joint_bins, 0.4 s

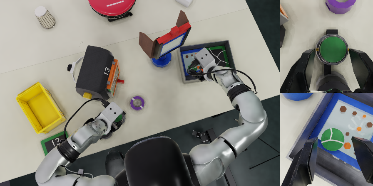R joints -50 -79 65 20 76 23 21, 332 -280 48, 58 24 -78, 39 -92 0, 46. L joints -42 59 -46 -32 -66 63 5, 227 73 45, 26 -46 -85, -86 -51 0, 48. Camera 81 20 955, 23 -7 -97, -28 -96 0

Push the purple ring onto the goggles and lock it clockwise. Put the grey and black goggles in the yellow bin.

120 105 125 112 124 126 152 218 139 163 149 106 114 121 116 224
